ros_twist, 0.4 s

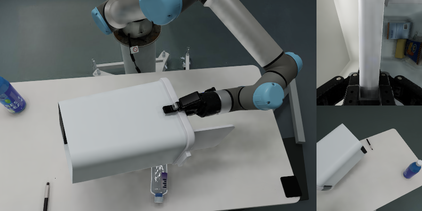R 522 342 292, 63 -71 30, 20 -22 -96, 22. Camera 849 441 979, -43 -16 -89, -37 93 1

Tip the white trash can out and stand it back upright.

twist: {linear: {x: -0.034, y: 0.048, z: 0.032}, angular: {x: -0.25, y: -0.22, z: 0.00}}
gripper: {position: 0.000}
